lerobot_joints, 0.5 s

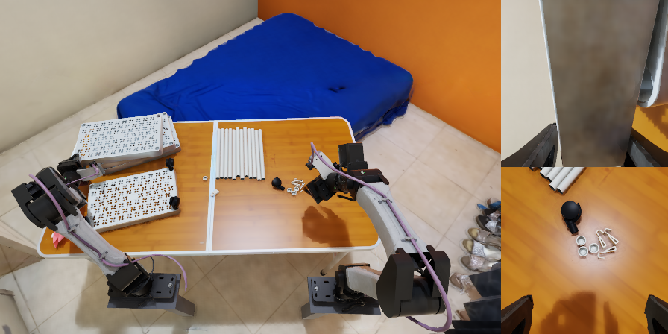R joints 5 72 53 -42 -19 -30, 295 -226 174, 43 37 -82, 65 -76 0, 75. L joints 48 127 58 50 33 101, 424 637 89, 94 22 -26, -26 -5 -97, 41. Camera -137 -37 947, 53 2 -85, 2 -100 -1
{"right_j1.pos": 5.4, "right_j2.pos": 71.8, "right_j3.pos": 52.6, "right_j4.pos": -41.6, "right_j5.pos": -19.3, "right_j6.pos": -30.4, "right_grip.pos": 84, "left_j1.pos": 47.5, "left_j2.pos": 126.9, "left_j3.pos": 58.3, "left_j4.pos": 50.3, "left_j5.pos": 32.9, "left_j6.pos": 101.0, "left_grip.pos": 46}

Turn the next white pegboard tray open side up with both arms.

{"right_j1.pos": 3.6, "right_j2.pos": 66.9, "right_j3.pos": 41.2, "right_j4.pos": -16.8, "right_j5.pos": -32.3, "right_j6.pos": -46.1, "right_grip.pos": 84, "left_j1.pos": 48.2, "left_j2.pos": 127.4, "left_j3.pos": 57.5, "left_j4.pos": 65.0, "left_j5.pos": 34.4, "left_j6.pos": 93.1, "left_grip.pos": 0}
